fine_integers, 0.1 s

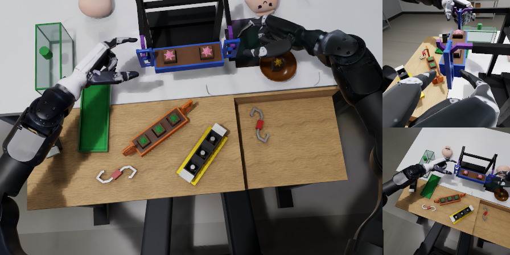R 587 -122 250, -25 91 -32, 97 24 -6, 35, tips -4 93 169, -5 146 186, -15 93 120, -33 96 122, -55 97 120. L 569 124 247, -8 -97 -22, 100 -8 0, 68, tips -2 97 161, -2 187 163, 8 104 106, 27 105 107, 46 109 109. Camera 223 20 1014, 23 -2 -97, -7 -100 0
58722,-12168,25026,-12580,-15405,-8286,3479,-351,9315,16869,-460,14592,18581,-1549,9293,11991,-3332,9561,12216,-5474,9662,11951,56921,12427,24739,14342,13244,-11532,6753,-189,9690,16117,-220,18674,16291,835,10361,10608,2708,10482,10684,4575,10907,10944

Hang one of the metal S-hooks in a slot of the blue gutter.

56985,-14606,25601,-12587,-15373,-8378,4124,-352,9389,16844,-457,14547,18575,-1548,9296,11977,-3332,9561,12216,-5474,9662,11951,54830,14576,23843,14966,13899,-10924,7397,-184,9731,16112,-213,18609,16318,835,10361,10608,2708,10482,10684,4575,10907,10944
